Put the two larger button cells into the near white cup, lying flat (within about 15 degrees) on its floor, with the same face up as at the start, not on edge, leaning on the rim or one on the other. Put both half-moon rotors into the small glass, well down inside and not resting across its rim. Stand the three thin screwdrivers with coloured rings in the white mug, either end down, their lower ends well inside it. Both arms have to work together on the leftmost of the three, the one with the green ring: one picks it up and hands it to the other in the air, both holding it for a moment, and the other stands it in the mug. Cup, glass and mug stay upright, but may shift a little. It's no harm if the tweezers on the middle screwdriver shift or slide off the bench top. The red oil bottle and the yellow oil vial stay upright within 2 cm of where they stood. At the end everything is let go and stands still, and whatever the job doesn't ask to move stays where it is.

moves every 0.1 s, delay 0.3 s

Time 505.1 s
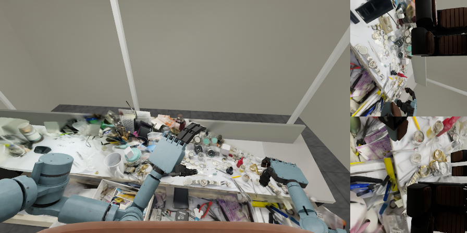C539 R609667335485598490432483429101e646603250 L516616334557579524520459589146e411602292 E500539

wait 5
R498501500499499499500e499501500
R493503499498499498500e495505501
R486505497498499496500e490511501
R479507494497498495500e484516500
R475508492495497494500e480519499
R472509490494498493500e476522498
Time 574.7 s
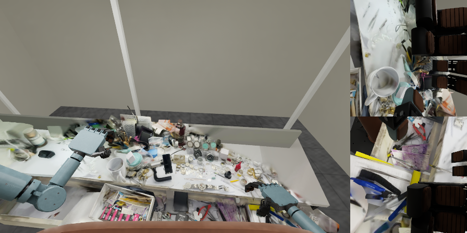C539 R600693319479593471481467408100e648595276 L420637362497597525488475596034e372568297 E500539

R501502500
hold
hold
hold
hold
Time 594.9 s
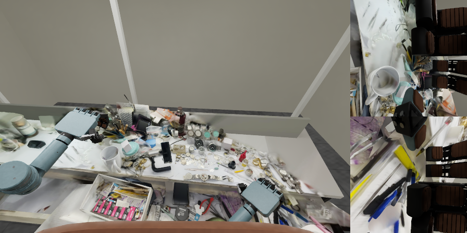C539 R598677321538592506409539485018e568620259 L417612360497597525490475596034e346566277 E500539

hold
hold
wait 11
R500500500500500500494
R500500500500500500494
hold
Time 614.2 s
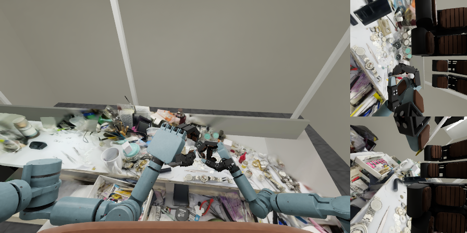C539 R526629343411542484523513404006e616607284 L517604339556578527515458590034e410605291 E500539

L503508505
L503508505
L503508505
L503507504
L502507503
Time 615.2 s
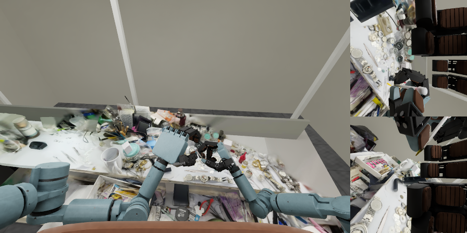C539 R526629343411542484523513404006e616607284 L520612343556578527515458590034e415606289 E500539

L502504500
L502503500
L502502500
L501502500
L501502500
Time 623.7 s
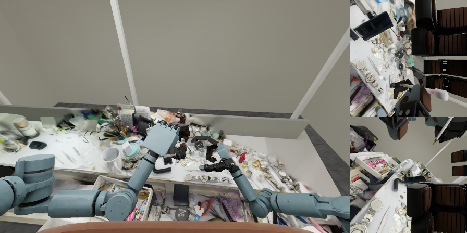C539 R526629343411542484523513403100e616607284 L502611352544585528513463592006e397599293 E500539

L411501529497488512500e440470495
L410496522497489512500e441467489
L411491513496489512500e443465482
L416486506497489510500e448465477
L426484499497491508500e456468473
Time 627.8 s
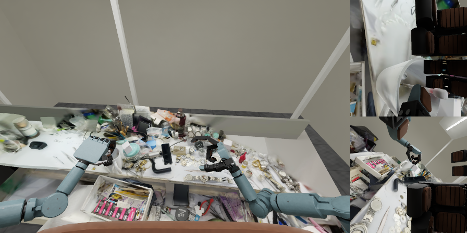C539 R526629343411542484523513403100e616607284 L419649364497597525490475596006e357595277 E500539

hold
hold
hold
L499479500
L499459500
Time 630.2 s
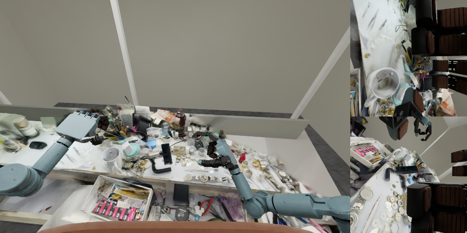C539 R527629351414550505504516401100e613608284 L419613365497597526490474596035e347574277 E500539

R508507518498517491500e488503499
R509509517496518491500e487503499
R511512515495518489500e486503499
R513515512494518489500e486502499
R514518509492517488500e485502499
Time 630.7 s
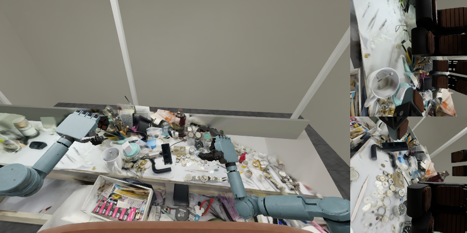C539 R533633363432567532472516405100e606610284 L419613365497597526490474596035e347574277 E500539

R514521505490516486500e486502498
R516522501489516486500e486502498
R516524496487515486500e486502498
R515525491486513486500e486502497
R514525487485512486500e486502497
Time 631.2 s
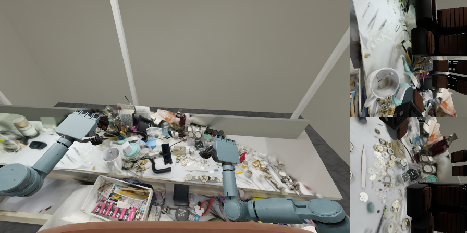C539 R541643366462585536448512416100e600611283 L419613365497597526490474596035e347574277 E500539

R513525484484511486500e486501497
R511523481484509486500e487501498
R510521479484507486500e489500498
R509519478485506488500e490500497
R508516478486504489500e491501497
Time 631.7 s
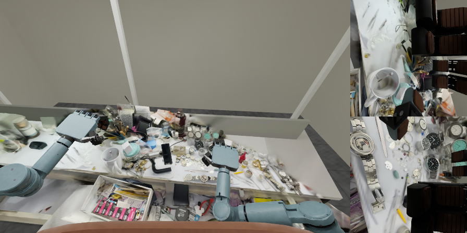C539 R550657359495599513432507427100e593612282 L419613365497597526490474596035e347574277 E500539

R506514478486503490500e492500498
R505512479487503491500e492500498
R504509482490502492500e493500498
R503507486492501494500e495500499
R501504490494500496500e497500499
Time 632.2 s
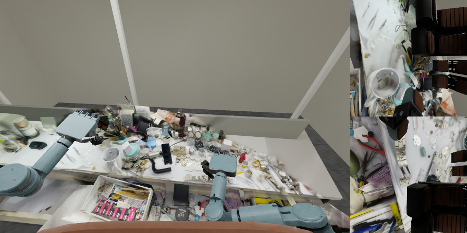C539 R555666347517597486428503431100e588612281 L419613365497597526490474596035e347574277 E500539

R500502494496500498500e498500499
R500501497e499500500
hold
hold
hold
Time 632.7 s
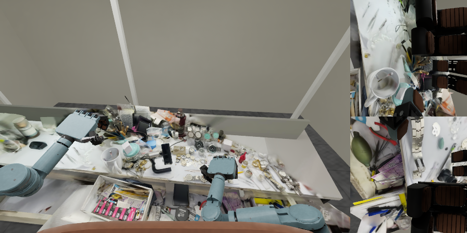C539 R556668342524594476427501431100e586612280 L419613365497597526490474596035e347574277 E500539

hold
R500501501
R499502501
R498502500
R498502500
R498502500
R499502501
R499502501
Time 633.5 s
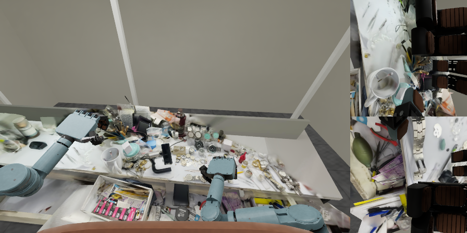C539 R555669342523594476427500431100e585612280 L419613365497597526490474596035e347574277 E500539

R499502500501500500500
R498502500
R499502500
R499502501
R499502501
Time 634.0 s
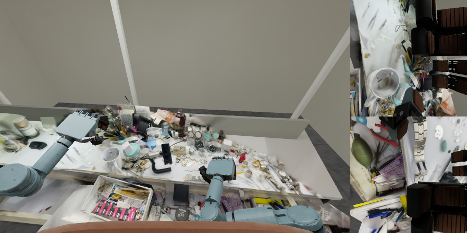C539 R554670342523594476427501431100e584612280 L419613365497597526490474596035e347574277 E500539

R498502500
hold
hold
hold
hold
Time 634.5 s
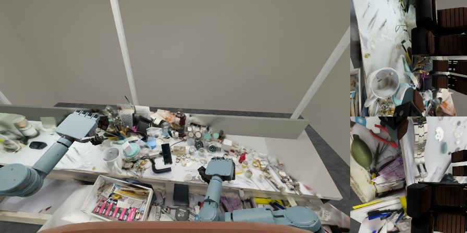C539 R553671343523594477427501431100e583612279 L419613365497597526490474596035e347574277 E500539

hold
R501500501
R502501501
R502501501
R501501500
R500502500
R499502500
R499502500
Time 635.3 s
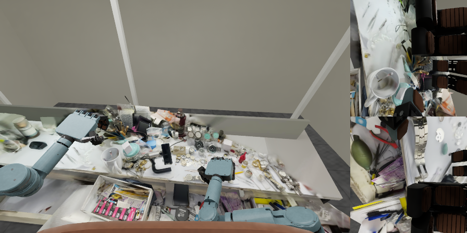C539 R553671343523594477427501431100e583612279 L419613365497597526490474596035e347574277 E500539

hold
hold
hold
hold
hold
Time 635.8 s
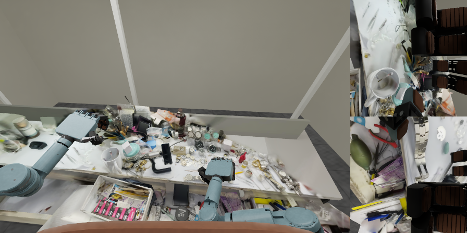C539 R554672343523594477427501431100e583613279 L419613365497597526490474596035e347574277 E500539

R500501500
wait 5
R501501500
R500502500
hold
hold
hold
hold
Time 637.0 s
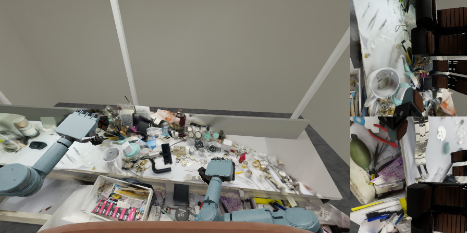C539 R554672343523594477427501431100e582613278 L419613365497597526490474596035e347574277 E500539

R500500499
R499500498
R499500497
R499500497
hold
R500500499
R500500498
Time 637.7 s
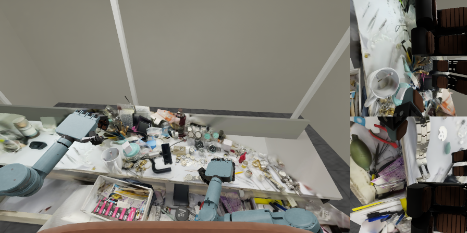C539 R553672342523595477427501432101e582613278 L419613365497597526490474596035e347574277 E500539

R499500497
R499500498
hold
hold
hold
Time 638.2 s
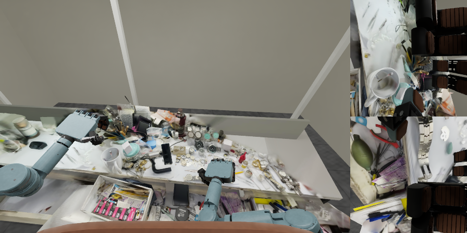C539 R553673341523594477427501432102e583613278 L419613365497597526490474596035e347574277 E500539

hold
R503500495
R507500491
R508501490
R507501491
R508501492
R509500492
R506500495
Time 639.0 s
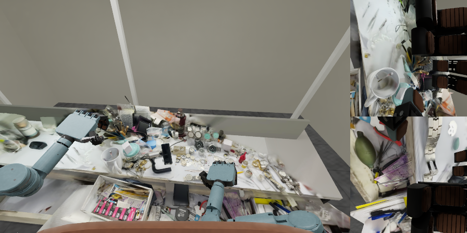C539 R556673337523595477427501431103e586615277 L419613365497597526490474596035e347574277 E500539

R505500496
R507500496
R507500496
R503500498
hold
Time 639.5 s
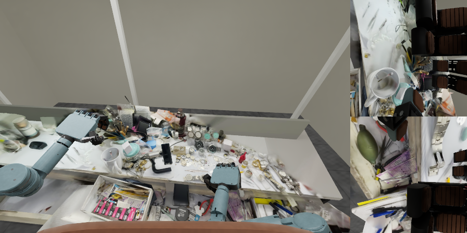C539 R559673334523594477427501431102e589616276 L419613365497597526490474596035e347574277 E500539

R500496501
R500493501
R499495499501499507509
R498498498501497515509
R500499497500496516513
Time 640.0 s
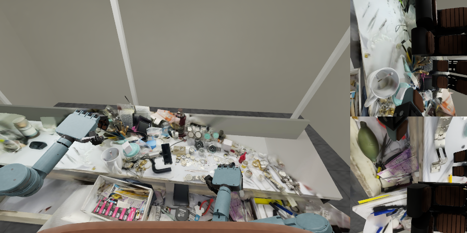C539 R560672333523594476427501431102e593616276 L419613365497597526490474596035e347574277 E500539

R501499496500496516510
R501499497500497516514
R501500497500497515510
R501500498500498509505
R502500498
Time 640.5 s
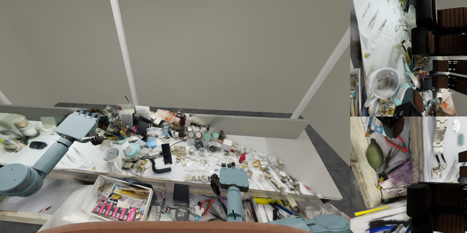C539 R558671332493597479436479426124e606616276 L419613365497597526490474596035e347574277 E500539

R500500498
R499501498500500501500
R499501498
R499500498500499501500
R499500498
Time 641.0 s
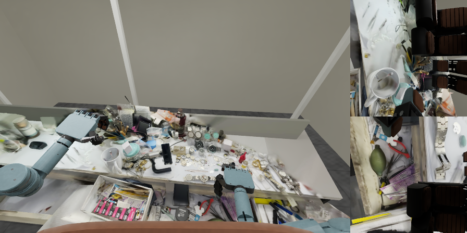C539 R559671331488597479438476426126e612616274 L419613365497597526490474596035e347574277 E500539

R500501498
R499501498500500501500
R499500498
R499500498
R499500498500500501500
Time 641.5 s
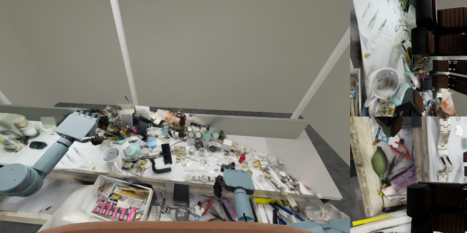C539 R558671330486597478439475425126e612616273 L419613365497597526490474596035e347574277 E500539

R499500498
R499501498
hold
hold
hold
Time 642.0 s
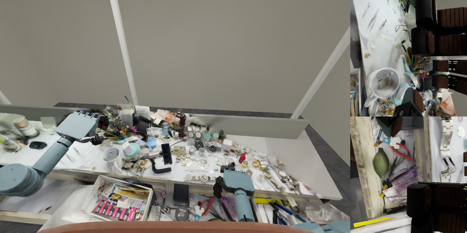C539 R557672329485596478439474425126e612617273 L419613365497597526490474596035e347574277 E500539

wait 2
R500495501
R500492501
R496492504
R491491507
R493494505
R498498502
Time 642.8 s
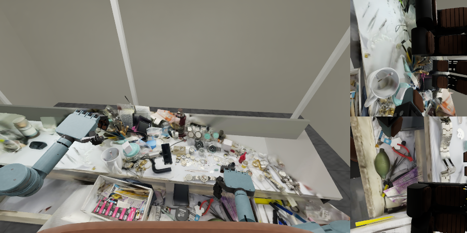C539 R556669330486596478439474425126e612617273 L419613365497597526490474596035e347574277 E500539

hold
hold
R497500502501504501500
R494501504501507501500
R493502504500507500500
R494501503499506500500
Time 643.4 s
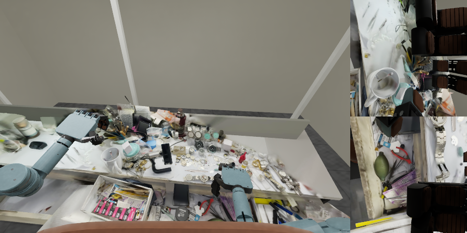C539 R554668332484597480436474427126e608616275 L419613365497597526490474596035e347574277 E500539

R495500503500505500500
R495500503500505500500
R496501503500505500500
R496501503500504501500
R496500502500504500500
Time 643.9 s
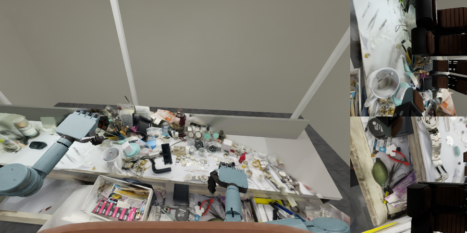C539 R552669333482597481429474435126e600617275 L419613365497597526490474596035e347574277 E500539

R497500502500503500500
R497500502500502500500
R498500501500503500500
R498500501
R498500502500502500500
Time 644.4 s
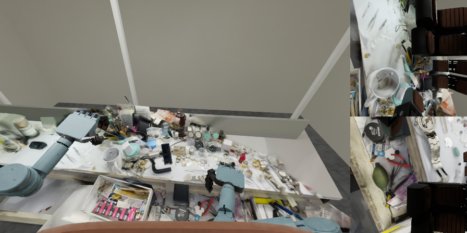C539 R550669335481597482425474439126e595617275 L419613365497597526490474596035e347574277 E500539

R498500502500503500500
R498500502
R498500501500502500500
R498501501
R498500501500502500500
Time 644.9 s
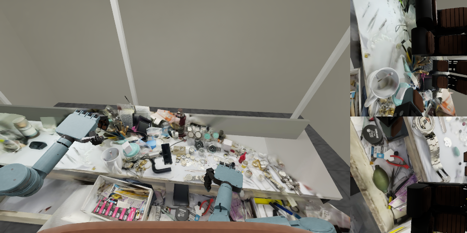C539 R549669335480596483423474442126e592617275 L419613365497597526490474596035e347574277 E500539

R498500502500503500500
R498500502
R498500501500502500500
R498500501500503500500
hold
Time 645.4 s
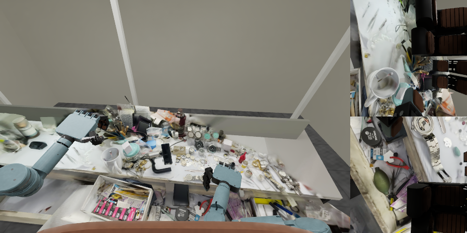C539 R548670336479596484420474446126e588617275 L419613365497597526490474596035e347574277 E500539

hold
hold
hold
R500501501
R500502502
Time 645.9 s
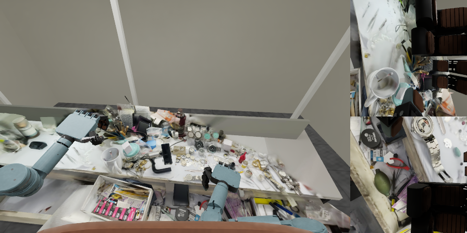C539 R548670336479596484419474447126e586616274 L419613365497597526490474596035e347574277 E500539

R501502501
R501501501
R500502502
R500502502
R501502502
R500502501
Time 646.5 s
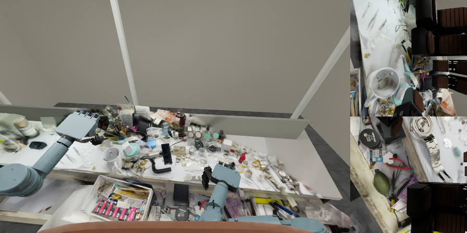C539 R548671337479596484419473448126e586616274 L419613365497597526490474596035e347574277 E500539

hold
hold
hold
hold
hold
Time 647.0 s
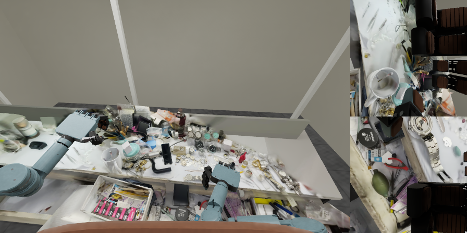C539 R548672337479596484419473448126e586616274 L419613365497597526490474596035e347574277 E500539

R500500501
R500500503
R500500503
R500501501
R500502499
R500502499
hold
R500502500
R500502500
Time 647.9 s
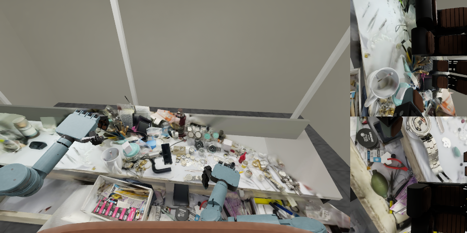C539 R548672338479596485419474448126e586616275 L419613365497597526490474596035e347574277 E500539

hold
hold
hold
hold
hold
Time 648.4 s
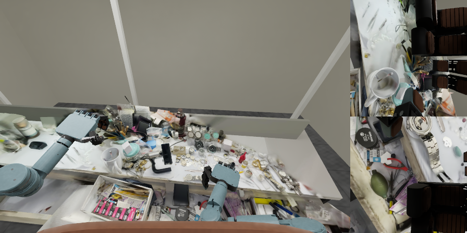C539 R548672338479596485419474447126e586616274 L419613365497597526490474596035e347574277 E500539

R500501500
R500502500
hold
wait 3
R499500499
hold
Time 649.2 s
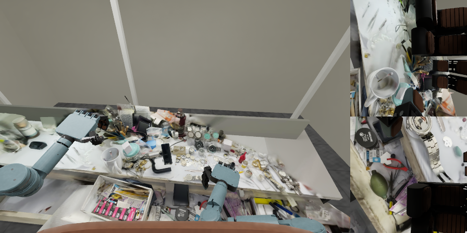C539 R548673338478596485419474448127e585616274 L419613365497597526490474596035e347574277 E500539

R499500498
R499500498
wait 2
R500498500
R501496501
R500497501
hold
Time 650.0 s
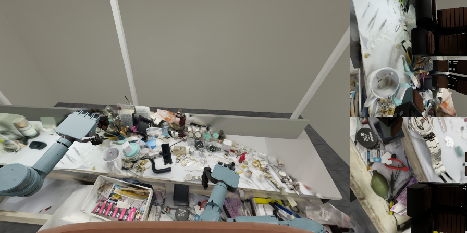C539 R548673338479597485419474448128e585616274 L419613365497597526490474596035e347574277 E500539

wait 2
R500497500
R500496500
R500497499
R500499498
R500500498
